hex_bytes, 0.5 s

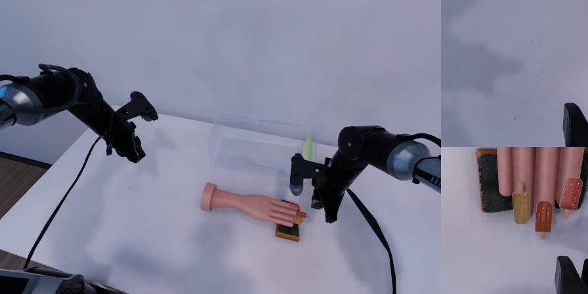R 237 513 283, -5 100 1, 28 0 96, 10. L -201 428 374, 23 95 18, 59 1 -81, 15. Camera 603, 0 74 67, 100 0 0

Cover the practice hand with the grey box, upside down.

7E19E95C67DAAB3913FFFA247AC9E45B195D901E5C
